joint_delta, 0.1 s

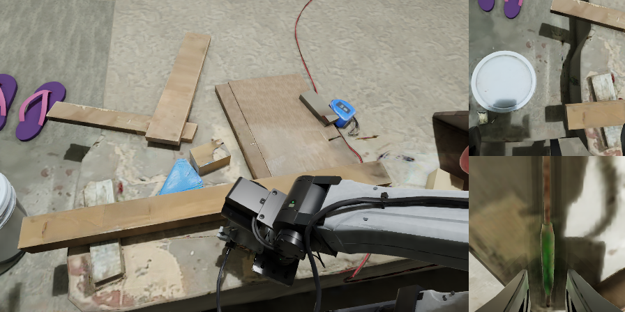R joints 52 90 45 -47 0 -8, 139 -133 19, -3 -3 -100, 86 -51 -1, 27. L joints 13 76 98 -84 7 11, 270 351 316, 46 -1 -89, 0 -100 2, 98. Camera 54 -4 559, 50 -14 -85, -14 -99 8

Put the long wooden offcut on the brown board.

R466377522380501605508
